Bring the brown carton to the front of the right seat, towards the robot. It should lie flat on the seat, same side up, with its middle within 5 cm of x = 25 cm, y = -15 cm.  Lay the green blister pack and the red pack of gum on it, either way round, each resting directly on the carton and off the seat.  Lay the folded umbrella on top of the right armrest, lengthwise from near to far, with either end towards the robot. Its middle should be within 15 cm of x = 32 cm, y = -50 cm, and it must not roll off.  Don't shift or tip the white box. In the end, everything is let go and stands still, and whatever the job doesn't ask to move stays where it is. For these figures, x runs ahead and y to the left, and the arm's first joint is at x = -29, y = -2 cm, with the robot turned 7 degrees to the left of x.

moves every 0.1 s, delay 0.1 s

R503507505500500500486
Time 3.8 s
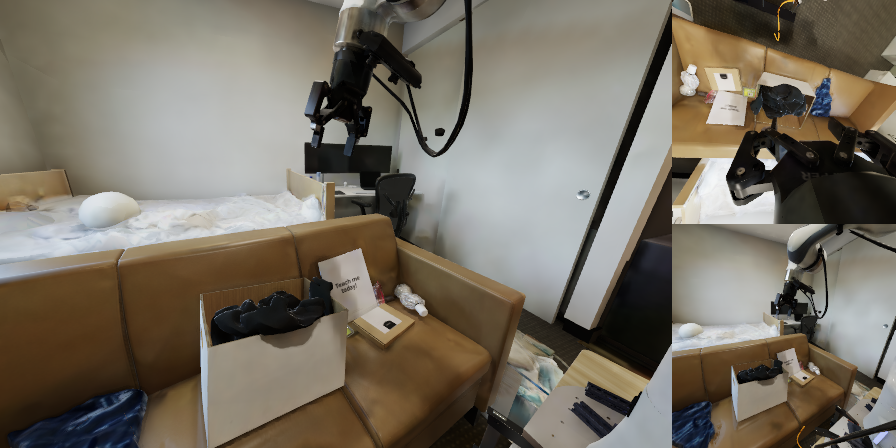C517 R498502371476597502430484430089e597433283

R506513510501500499486
R515532524501500498488
R523549537503500498500
R531565550504500497500
R536574556504500497500
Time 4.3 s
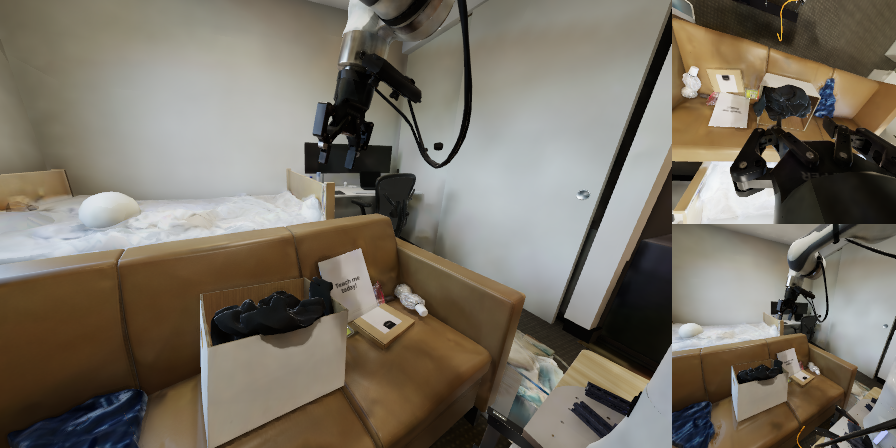C517 R501510377477597502429485431075e596433286

R536577557504500496500
R535578557505500496500
R532578557505499496500
R531578556505499496500
R529579556505499495500
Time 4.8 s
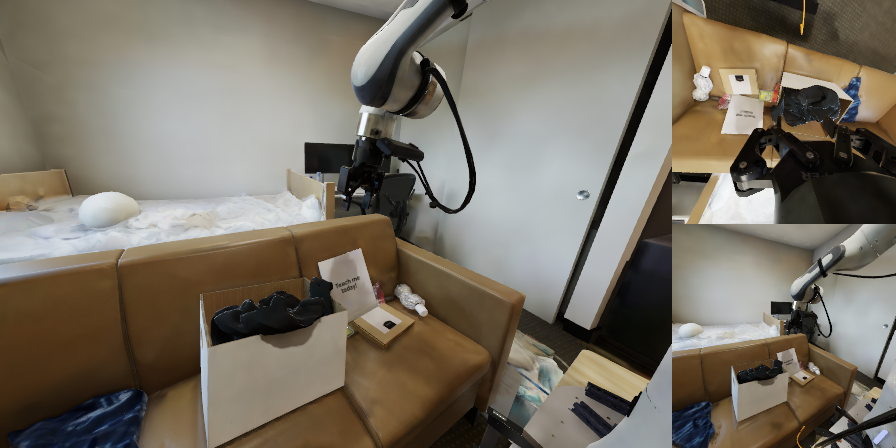C517 R514539397481598506427490432075e588435299

R528579557505499495500
R525580557505499495500
R523580559505499496500
R520581561504498496500
R518582562504498497500
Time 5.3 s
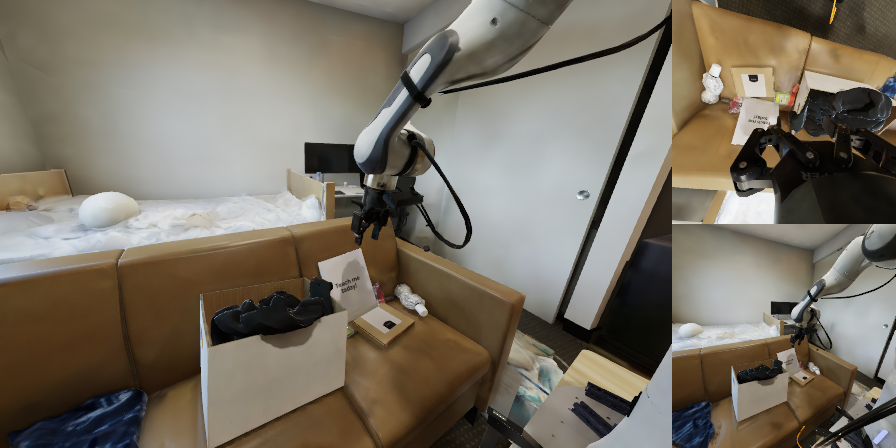C517 R526571416487599510426497433075e577444321

R515583563503499499500
R513585563
R510586562502499502500
R506587562502499503500
R503588561502499503500
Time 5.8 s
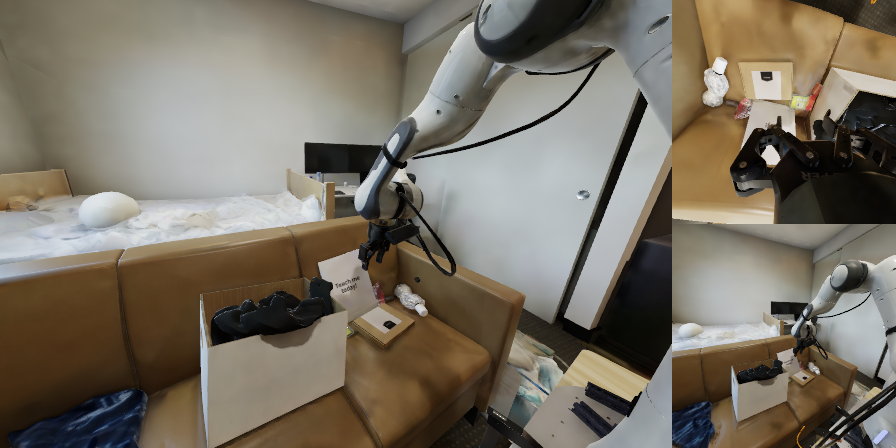C517 R533599433490599512426500433075e570461341

R501589561502499503500
R499590561503499503500
R498591562503499504500
R497588560503499504500
R496585558503499504500
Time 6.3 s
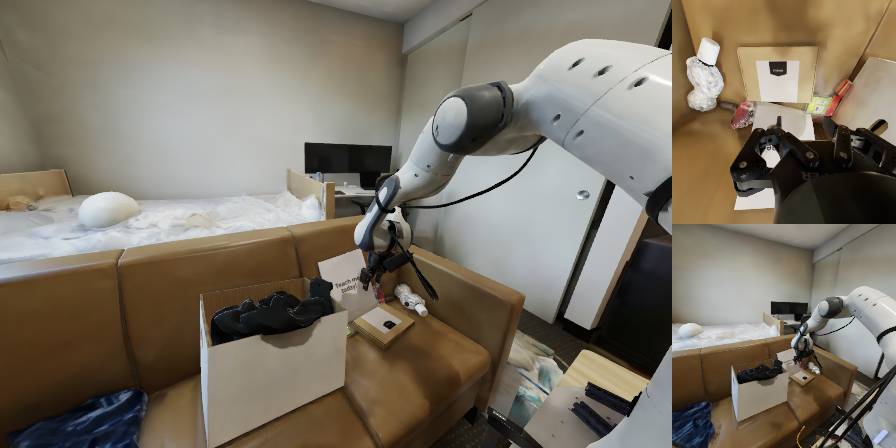C517 R537633452489599513426500433075e569492359

R495568548503499503500
R494552539502498503500
R493530527502498502500
R494513519
R495503513
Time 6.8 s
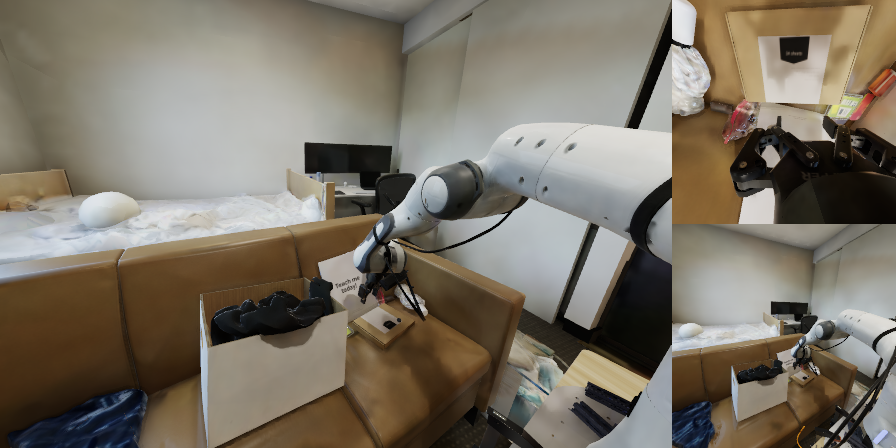C517 R537653463487598515426501433075e570518364

R497499509
R499499506
R500500503
R501501502
hold
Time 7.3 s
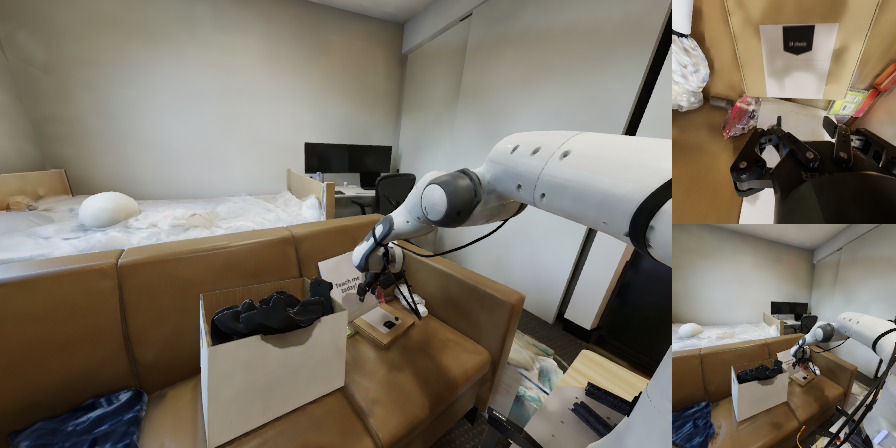C517 R536652465487598516426501432075e570521364

hold
hold
hold
hold
hold
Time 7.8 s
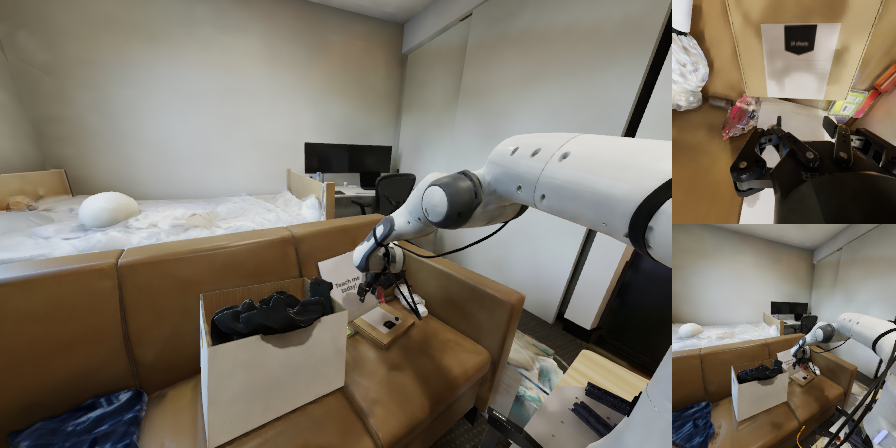C517 R536653465486598515427500432075e571522364

hold
hold
R500506501502500503485
R499513503505500506485
R498527507511500511488
R498539511517500515500
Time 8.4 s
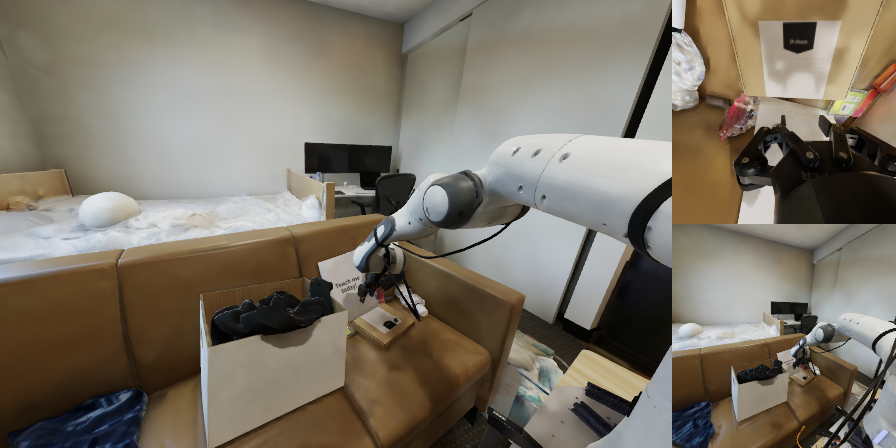C517 R535655466482597518428499431060e573525364

R499546510517501515500
R501549510516502514500
R503541509512502510500
R503533508509502506500
R502520508507502502500
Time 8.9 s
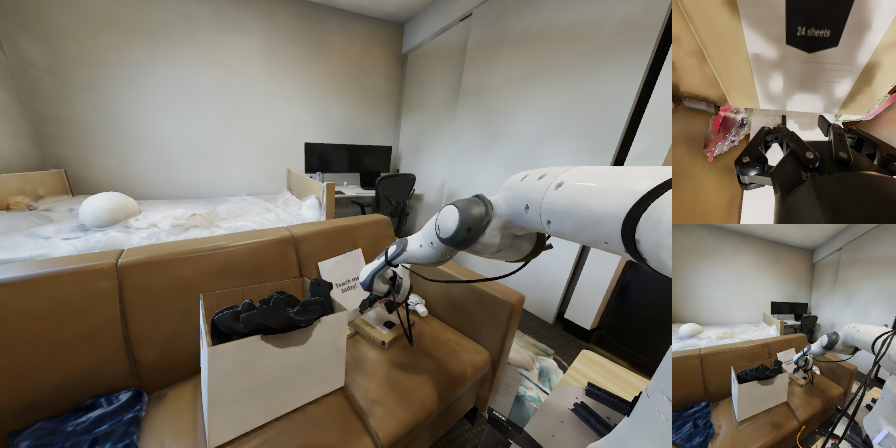C517 R535669466467590530428497431060e581539363

R500510507505501500500
R500506505504500499500
R499504502503500499500
R498504501
R497503500
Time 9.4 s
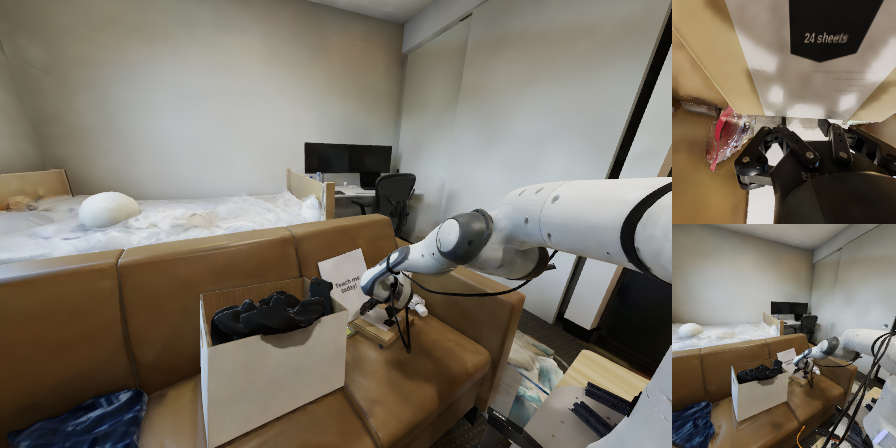C517 R536672468466588534427498431060e581546360

R500503496
R504502493
R512501485495502495500
R520501475489503491500
R528500466483505486500
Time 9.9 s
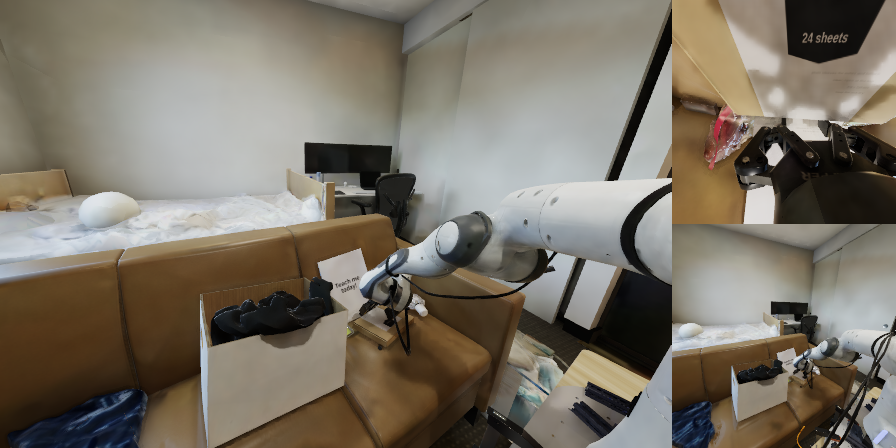C517 R536672468468588535427501431060e579545360

R535501457478506483500
R542502450474508481500
R547502446474510480500
R548502447477510483500
R547502450481510486500
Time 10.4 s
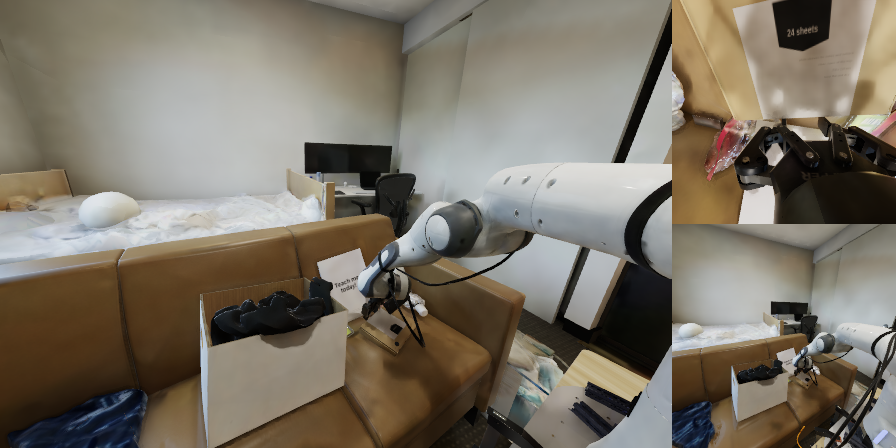C517 R542672458487598516426501433060e574536362

R543500458486509490500
R537496464490508494500
R528493472493506496500
R521491478494506497500
R516490483495506498500
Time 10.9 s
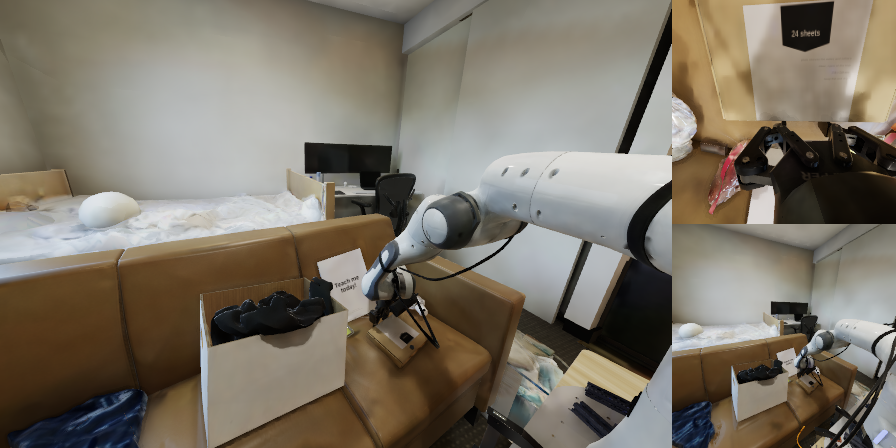C517 R549675450494599509424501435060e572531363

R514490487496505498500
R513490488497505498500
R513490489497505499500
R512492490497505499500
R509495489497503499500
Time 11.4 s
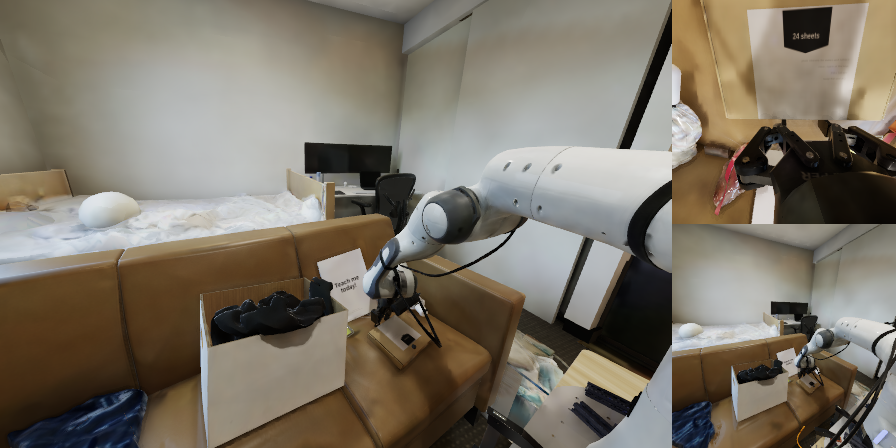C517 R551673449495600508422501437060e572528363

R506500488497502499500
R504504488
R502506491
R500506494
R500505497
